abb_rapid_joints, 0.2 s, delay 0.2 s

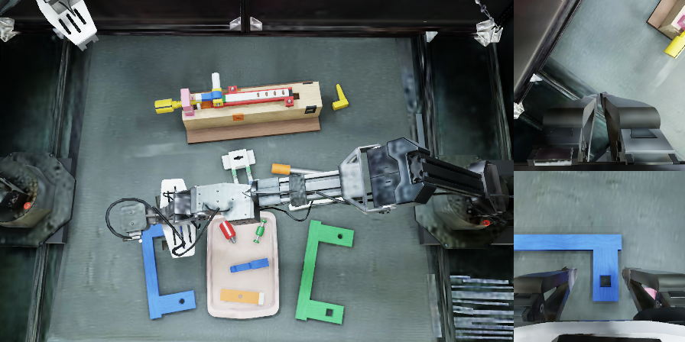R joints 4 44 -27 5 44 -8, -63 164 48, -9 46 -88, 98 18 -1, 53. L joints 58 -9 14 1 79 20, 277 305 227, 9 -5 -100, -79 -61 -4, 1. Camera -180 -17 993, 25 -1 -97, 1 -100 1
T_ROB_R: MoveAbsJ [4.0,43.9,-26.8,4.8,43.7,-7.7], vmax, fine, tool0;
T_ROB_R: g_MoveTo 52.6;
T_ROB_L: MoveAbsJ [58.2,-9.0,13.8,0.5,79.4,20.0], vmax, fine, tool0;
T_ROB_L: g_MoveTo 1.2;

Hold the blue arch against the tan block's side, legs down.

T_ROB_R: MoveAbsJ [3.2,44.6,-27.9,5.1,42.4,-7.8], vmax, fine, tool0;
T_ROB_R: g_MoveTo 53.7;
